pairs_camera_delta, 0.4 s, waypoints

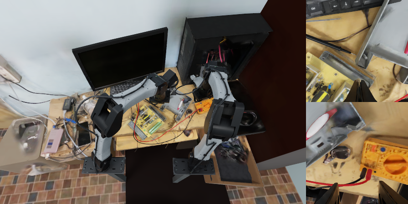R 255 -15 903, -5 44 90, 92 -32 21, 43. L 41 -8 898, 8 26 96, 99 9 -11, 3. Camera 893, 2 -51 -86

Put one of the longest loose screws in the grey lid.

R: position x=+14 y=+1 z=-6 rotation rx=+2.2 ry=-8.6 rz=-10.2 grip=+5 | L: position x=+56 y=-11 z=+26 rotation rx=+6.7 ry=+6.8 rz=+14.3 grip=-3
